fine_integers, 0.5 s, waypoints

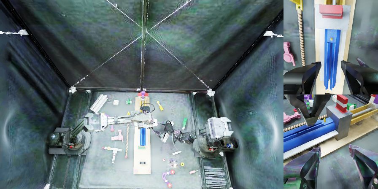R 96 -113 89, 44 82 -36, 89 -47 1, 50. L 83 -15 116, 2 10 -99, 7 -99 -10, 40. Camera -208 17 1216, 45 -1 -89, 2 -100 2
9567,-11256,8897,-18813,-11499,-13002,5030,8303,-1490,11621,-30391,-982,-339,3981

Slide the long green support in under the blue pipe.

9558,-11221,8931,-18838,-11405,-12842,5090,6807,-1654,12449,-30466,-474,-262,4006
